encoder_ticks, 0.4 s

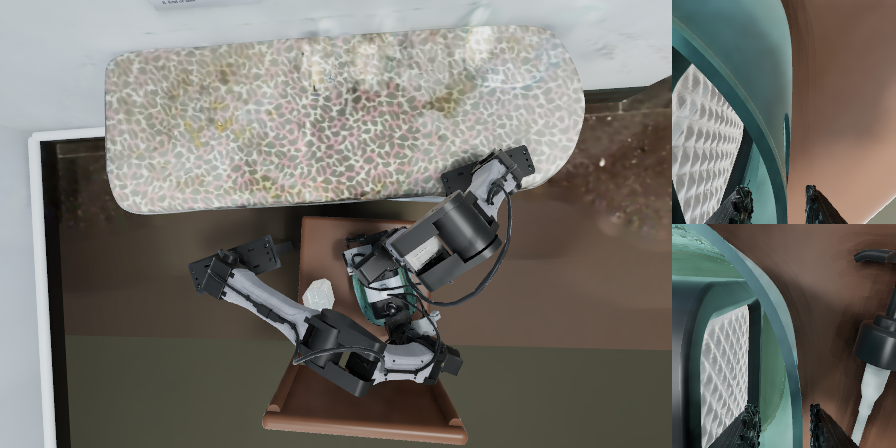R joints 110 129 41 13 0 21, -102 -12 -144, -8 24 -97, 100 -3 -9, 21. L joints -133 158 112 -56 3 -41, -295 6 -140, 11 20 -97, -99 4 -10, 21. Camera -6 0 849, 2 6 -100, -34 -94 -6
3296,3519,2516,2195,2044,2290,21,538,3841,3317,1406,2082,1577,21

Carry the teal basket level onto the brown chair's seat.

3292,3515,2522,2179,2051,2278,22,540,3845,3319,1422,2072,1572,22
